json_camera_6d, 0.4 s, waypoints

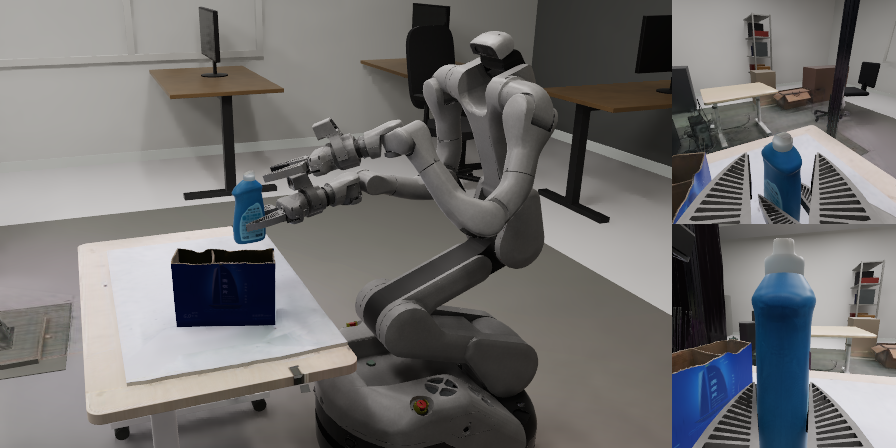R -244 -3 1900, -85 31 -43, -52 -29 80, 56. L -169 -135 1851, -94 25 24, 14 -34 93, 74. Base. Camera 817, 0 -94 -34
{"right": {"position": [-0.244, -0.003, 1.900], "rotation": [-0.120, -0.906, -0.407, -0.519, -0.292, 0.803], "gripper": 0.056}, "left": {"position": [-0.169, -0.135, 1.851], "rotation": [-0.315, -0.906, -0.284, 0.142, -0.341, 0.929], "gripper": 0.074}, "base": [0.000, 0.000, 0.000]}

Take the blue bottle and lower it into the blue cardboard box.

{"right": {"position": [-0.244, -0.002, 1.901], "rotation": [-0.123, -0.905, -0.407, -0.518, -0.292, 0.804], "gripper": 0.016}, "left": {"position": [-0.229, -0.122, 1.863], "rotation": [-0.307, -0.909, -0.281, 0.143, -0.336, 0.931], "gripper": 0.074}, "base": [0.000, 0.000, 0.000]}
